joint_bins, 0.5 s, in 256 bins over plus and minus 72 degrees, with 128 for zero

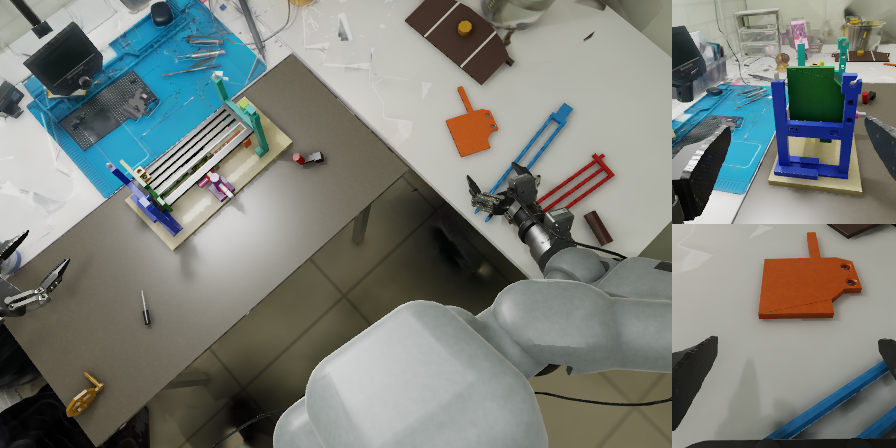R joints 6 -41 -104 136 64 27 24, 258 -453 37, 84 -22 -49, -26 -97 0, 100. L joints 120 20 -56 -73 -104 -26 72, 525 329 212, 41 -90 -17, -91 -41 1, 83. Camera 98 34 1074, 22 -14 -96, -55 -84 0

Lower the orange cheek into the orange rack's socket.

127 125 132 129 133 124 124 255 128 128 128 128 128 128 128 213
